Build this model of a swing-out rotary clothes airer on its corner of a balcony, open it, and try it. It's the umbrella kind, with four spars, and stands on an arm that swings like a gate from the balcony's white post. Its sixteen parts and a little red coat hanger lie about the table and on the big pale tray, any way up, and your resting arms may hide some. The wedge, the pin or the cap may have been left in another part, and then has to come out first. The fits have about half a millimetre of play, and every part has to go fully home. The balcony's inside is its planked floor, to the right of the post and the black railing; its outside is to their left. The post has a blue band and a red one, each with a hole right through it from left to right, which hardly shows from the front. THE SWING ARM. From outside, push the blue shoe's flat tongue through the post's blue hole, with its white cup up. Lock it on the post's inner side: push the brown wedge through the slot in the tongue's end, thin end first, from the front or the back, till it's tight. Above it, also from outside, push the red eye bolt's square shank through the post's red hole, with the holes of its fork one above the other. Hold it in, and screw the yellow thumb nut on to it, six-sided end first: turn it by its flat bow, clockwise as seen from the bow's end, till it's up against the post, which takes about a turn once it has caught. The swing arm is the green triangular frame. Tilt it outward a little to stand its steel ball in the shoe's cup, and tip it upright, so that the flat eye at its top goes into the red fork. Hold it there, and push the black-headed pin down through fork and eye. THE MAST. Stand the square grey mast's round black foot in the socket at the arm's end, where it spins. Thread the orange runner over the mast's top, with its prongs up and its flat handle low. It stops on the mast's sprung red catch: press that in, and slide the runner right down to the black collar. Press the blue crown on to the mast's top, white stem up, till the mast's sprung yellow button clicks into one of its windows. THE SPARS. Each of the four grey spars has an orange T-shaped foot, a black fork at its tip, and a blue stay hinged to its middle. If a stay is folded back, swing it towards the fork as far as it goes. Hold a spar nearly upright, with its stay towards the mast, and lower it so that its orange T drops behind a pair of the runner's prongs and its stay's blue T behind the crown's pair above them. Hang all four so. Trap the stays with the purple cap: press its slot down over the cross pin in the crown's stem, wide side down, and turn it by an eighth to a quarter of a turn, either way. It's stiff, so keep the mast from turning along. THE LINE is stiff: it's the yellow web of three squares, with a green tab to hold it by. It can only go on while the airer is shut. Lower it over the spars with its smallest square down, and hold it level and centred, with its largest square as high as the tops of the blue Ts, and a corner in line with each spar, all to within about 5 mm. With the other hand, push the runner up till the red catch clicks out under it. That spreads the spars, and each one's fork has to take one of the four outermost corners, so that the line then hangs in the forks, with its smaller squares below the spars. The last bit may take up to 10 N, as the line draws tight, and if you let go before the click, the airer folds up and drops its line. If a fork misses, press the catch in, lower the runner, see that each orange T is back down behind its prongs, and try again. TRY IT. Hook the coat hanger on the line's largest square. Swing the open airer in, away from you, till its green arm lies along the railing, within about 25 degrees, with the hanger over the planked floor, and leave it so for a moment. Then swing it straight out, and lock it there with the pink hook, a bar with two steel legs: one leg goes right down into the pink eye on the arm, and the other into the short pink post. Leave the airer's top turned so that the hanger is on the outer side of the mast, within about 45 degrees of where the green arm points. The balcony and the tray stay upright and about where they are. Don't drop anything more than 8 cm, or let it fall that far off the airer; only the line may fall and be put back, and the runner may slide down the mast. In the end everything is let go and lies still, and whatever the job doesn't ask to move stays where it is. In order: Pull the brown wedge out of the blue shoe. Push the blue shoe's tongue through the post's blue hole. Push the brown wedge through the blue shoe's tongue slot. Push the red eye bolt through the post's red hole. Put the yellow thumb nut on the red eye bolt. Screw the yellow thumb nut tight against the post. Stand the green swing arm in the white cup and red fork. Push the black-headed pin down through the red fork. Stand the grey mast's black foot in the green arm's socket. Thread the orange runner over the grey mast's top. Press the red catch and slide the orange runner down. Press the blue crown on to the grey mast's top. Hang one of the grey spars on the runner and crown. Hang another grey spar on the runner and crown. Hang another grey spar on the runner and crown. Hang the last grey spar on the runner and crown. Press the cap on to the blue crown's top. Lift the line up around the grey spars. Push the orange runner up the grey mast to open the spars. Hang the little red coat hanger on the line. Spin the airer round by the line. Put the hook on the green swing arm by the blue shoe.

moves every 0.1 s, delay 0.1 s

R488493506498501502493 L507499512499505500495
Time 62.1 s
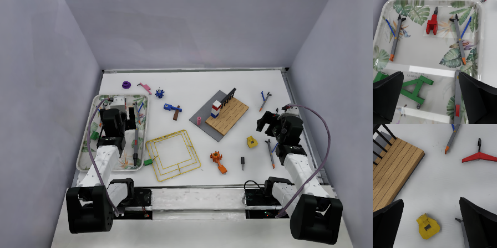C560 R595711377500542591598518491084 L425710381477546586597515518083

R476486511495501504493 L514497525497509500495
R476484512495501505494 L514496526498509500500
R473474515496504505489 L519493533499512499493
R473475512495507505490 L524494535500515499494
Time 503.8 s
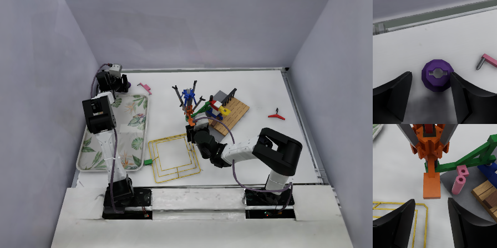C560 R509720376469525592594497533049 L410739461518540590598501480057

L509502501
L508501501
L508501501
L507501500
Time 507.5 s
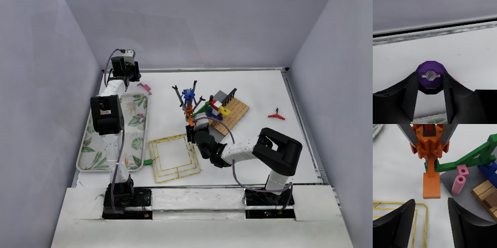C560 R509720376469525592594497533049 L434718460513548587599497487035

L528440487501489500490
L528443482500488500490
L535439477499487500490
L543430471501488500490
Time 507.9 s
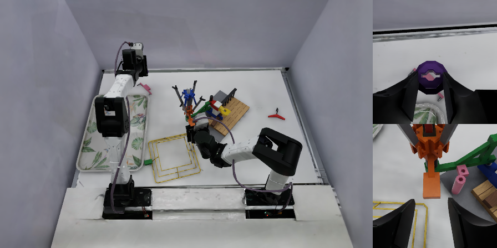C560 R509720376469525592594497533049 L444708457505552585600497496035

L533437478504491499490
L528437474504490499490
L521440471503488500490
L524439464502487500490
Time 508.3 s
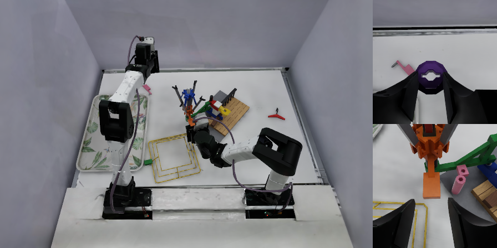C560 R509720376469525592594497533049 L459696450501552585600496502035

L529434456503487501490
L522442464504491500490
L516441463505490500490
L509444460505488501490
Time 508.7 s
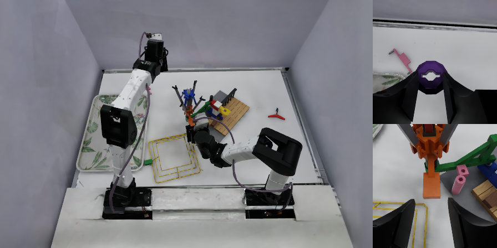C560 R509720376469525592594497533049 L469684441494553585600497509035

L510443452505487501490
L514438444506488501490
L509446456507491500490
L502445456507489500490
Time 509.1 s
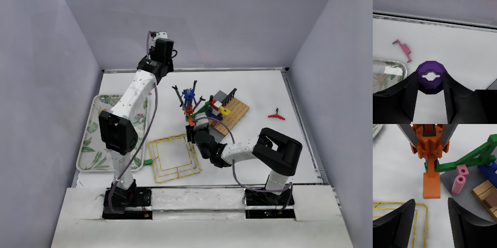C560 R509720376469525592594497533049 L475674429487551585599499516035

L500455460506489501490
L505460457505489502490
L510464458505491502490
L516468459504492501490
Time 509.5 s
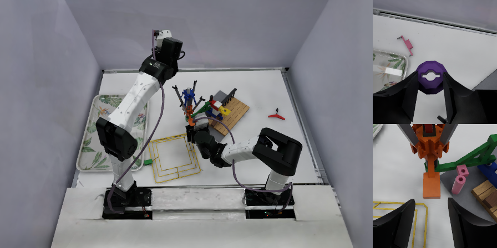C560 R509720376469525592594497533049 L480664419480548586597499523035

L516471462504492501490
L517476464504492501490
L521485466503493502490
L524494468501493503490
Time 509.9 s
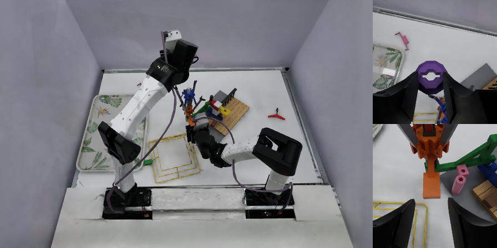C560 R509720376469525592594497533049 L489656409479544587597496525035

L525499471501493504490
L523505472501494505490
L517509473501494506490
L510508476502495505490
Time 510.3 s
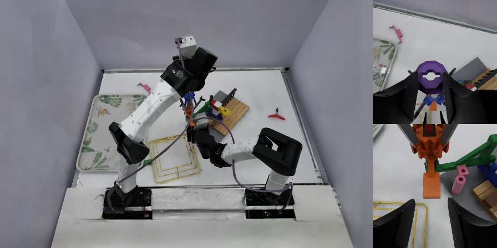C560 R509720376469525592594497533049 L500656400478543587596496527035

L507505481503495505490
L501508488502495504490
L496509492502496504490
L493512496501496505490
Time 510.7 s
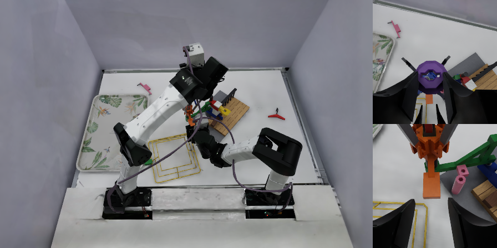C560 R509720376469525592594497533049 L505658395476542587596497528035

L493508497502497503490
L494495497505497500490
L494491497506497498490
L493490497506497498490
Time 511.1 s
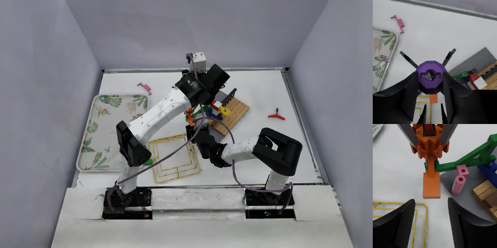C560 R509720376469525592594497533049 L505666395473544586596503529035

L494491496505498499490
L494491496504498500490
L495491496503499500490
L494491496
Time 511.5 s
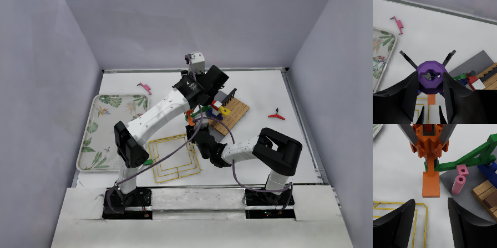C560 R509720376469525592594497533049 L504666396473542586595500530035

L494491495
L494491495
L495491496
L496491497
